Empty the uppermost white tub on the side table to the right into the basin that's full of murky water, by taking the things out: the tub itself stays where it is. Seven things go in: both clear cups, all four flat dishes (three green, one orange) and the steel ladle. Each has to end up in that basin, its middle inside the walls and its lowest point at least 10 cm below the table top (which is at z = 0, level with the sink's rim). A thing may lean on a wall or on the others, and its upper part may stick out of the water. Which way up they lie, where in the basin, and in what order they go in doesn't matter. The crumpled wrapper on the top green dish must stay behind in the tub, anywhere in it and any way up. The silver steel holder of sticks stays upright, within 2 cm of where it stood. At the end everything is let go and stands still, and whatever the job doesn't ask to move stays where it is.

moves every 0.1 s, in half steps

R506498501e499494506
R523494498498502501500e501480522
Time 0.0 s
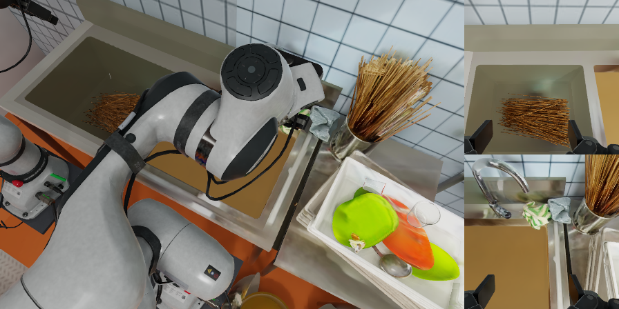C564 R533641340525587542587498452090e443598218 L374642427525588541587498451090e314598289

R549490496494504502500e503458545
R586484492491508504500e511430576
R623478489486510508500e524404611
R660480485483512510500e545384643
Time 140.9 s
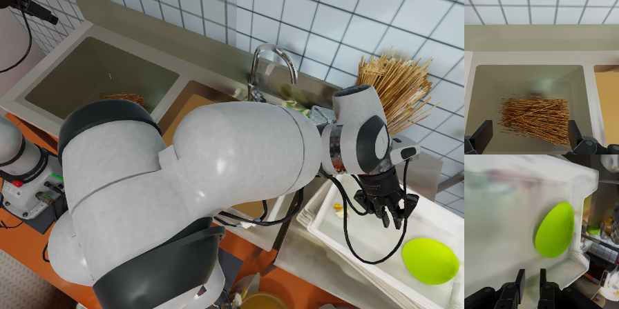C564 R602673283544571445566433466022e481570268 L374642427525588541587498451090e314598289

R583518499505508489500
R581516503503506490500
R575514505503504490500
R571512505504504492500
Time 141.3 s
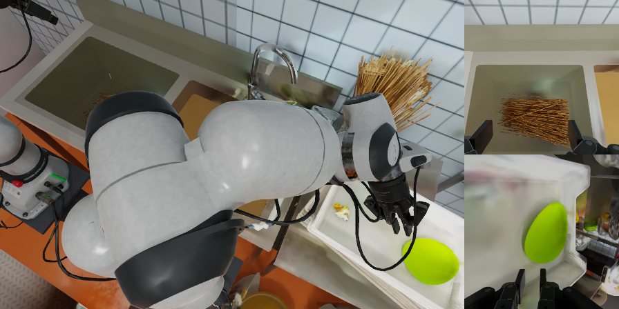C564 R608675280544569443561430463022e485570270 L374642427525588541587498451090e314598289

R563512508502502493500
R560510511502502493500
R557510510502502493500
R557510510502502493500
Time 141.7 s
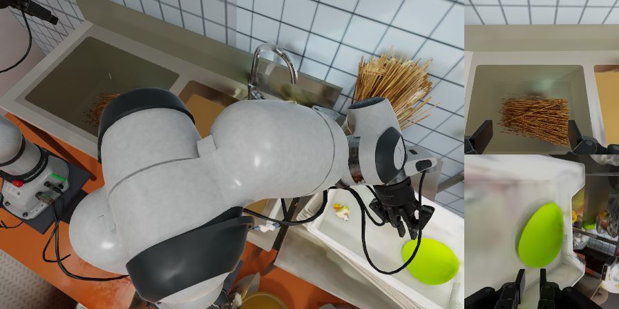C564 R611676278545568443559429461022e488570272 L374642427525588541587498451090e314598289

R557510510504500495500
R554508513
R549506516
R543506518
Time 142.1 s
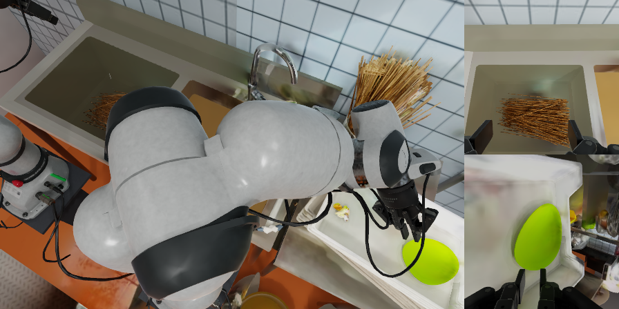C564 R613676277545568443558429460022e489571272 L374642427525588541587498451090e314598289

R541504519
R540506521
R537506517
R527506513
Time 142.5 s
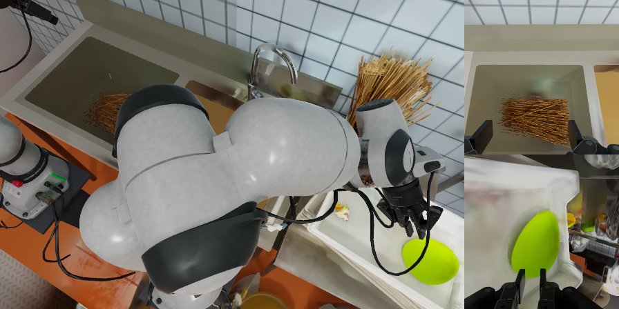C564 R617677278546569444557429460022e492571273 L374642427525588541587498451090e314598289

R516504508
R506502505
R498498504
R494496502
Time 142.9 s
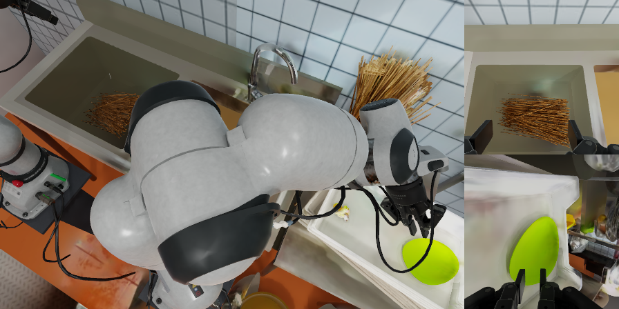C564 R619678279546568444558428461022e495572275 L374642427525588541587498451090e314598289

R490494500
R492494499
R490494497
R490494497
R490494497
R490494497
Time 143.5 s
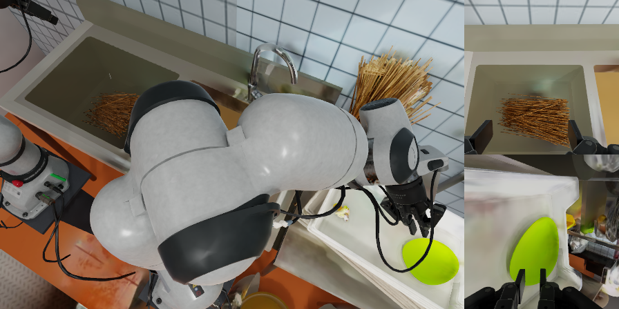C564 R619677280547568444557428460022e494572275 L374642427525588541587498451090e314598289

R490496497
R490498497
R490500497
R493500498
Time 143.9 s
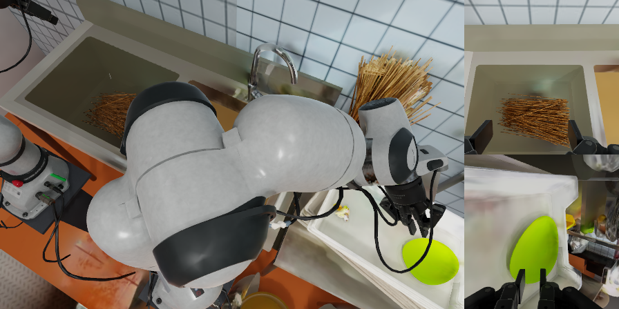C564 R618677279547568444557428460022e493571274 L374642427525588541587498451090e314598289

hold
hold
hold
hold
R495526486494500495500
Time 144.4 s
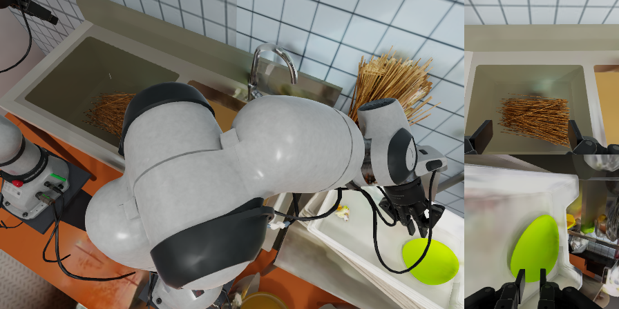C564 R618677279547568444557428460022e493571274 L374642427525588541587498451090e314598289

R490550473487498489500
R490564475489498488500
R494574485494500495500
R505570496
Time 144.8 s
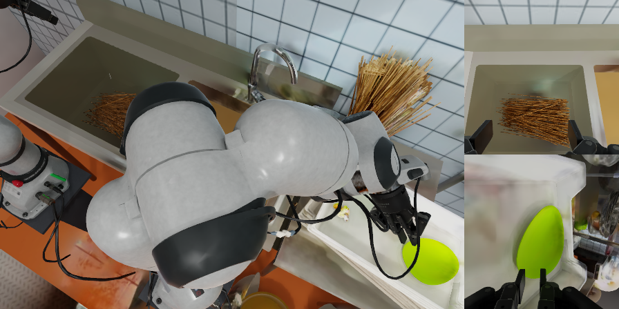C564 R614682275550563440554424464022e493571274 L374642427525588541587498451090e314598289

R517564503
R522558506
R524554505
R524542505
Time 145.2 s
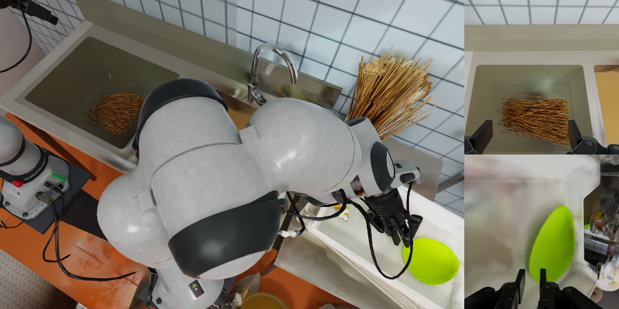C564 R613689275550563440554424465022e497572277 L374642427525588541587498451090e314598289

R524532505
R524524505
R525520504
R525520504
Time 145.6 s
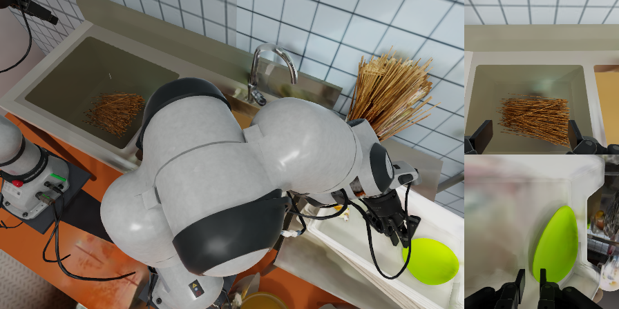C564 R613690275549563440554424465022e498573277 L374642427525588541587498451090e314598289

R525520504
R529518496
R531514488
R531508482
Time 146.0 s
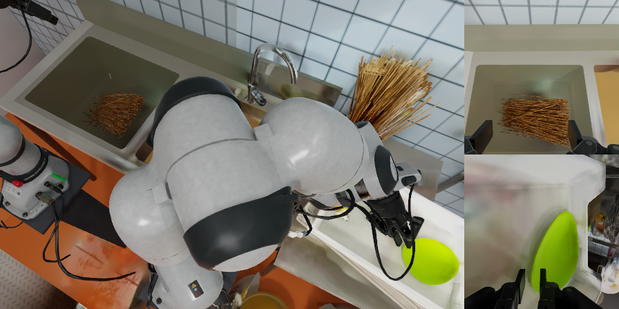C564 R617692275550563441554423465022e501574278 L374642427525588541587498451090e314598289

R529506479
R525506477
R525504477
R517504483
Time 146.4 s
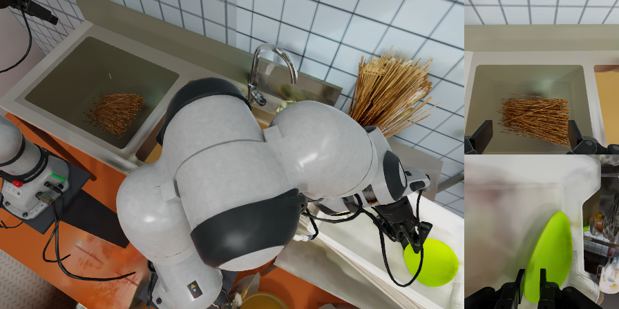C564 R621692272550563441553423464022e503574279 L374642427525588541587498451090e314598289

R510504490
R502508496500498503489
R497510500500496503489
R496510501500496503479
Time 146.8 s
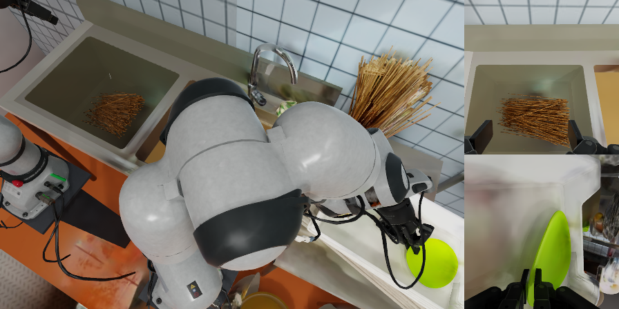C564 R622693272551563441553423464011e504575279 L374642427525588541587498451090e314598289

R497508500500498503489
R496504498500498503490
R496504498500500503491
R496504498500500503491
R496504498
R496504498
R496504498
R496504498
R496486498
R496470498
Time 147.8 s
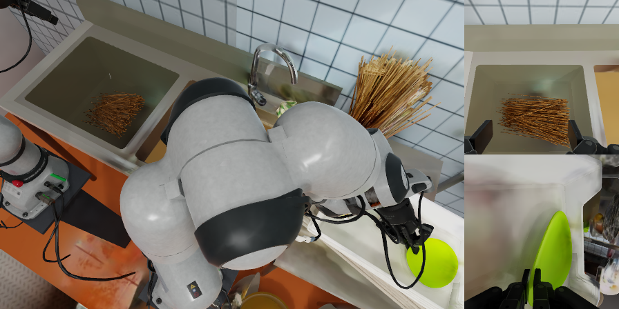C564 R622693272551563441553423465009e504575279 L374642427525588541587498451090e314598289

R496430498
R494392499
R493356498
R486340501502500499495
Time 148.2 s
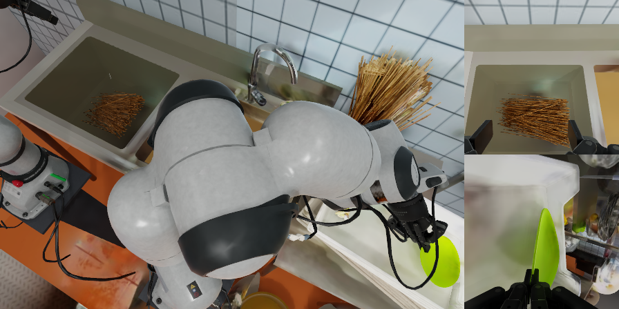C564 R624681271550563441554424465004e499573276 L374642427525588541587498451090e314598289

R478376501
R476418500
R474458502
R474484502
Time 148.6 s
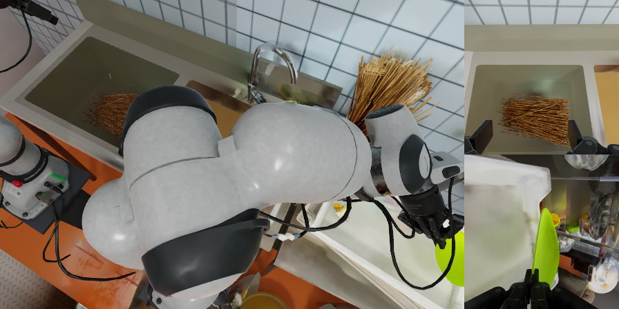C564 R623669271551562441553423465004e492571273 L374642427525588541587498451090e314598289

R477490502
R484490502
R492490499
R496490498
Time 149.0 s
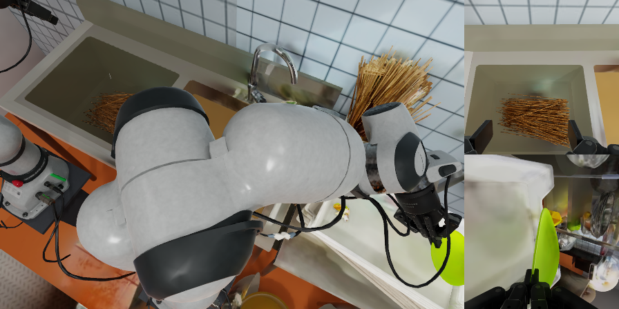C564 R621669271551563441554423465004e490571272 L374642427525588541587498451090e314598289

R499494498
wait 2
R503504500
R503504500
R503502500
R504502499
R504502499
R504502499
R504502499
R483498520501500502496
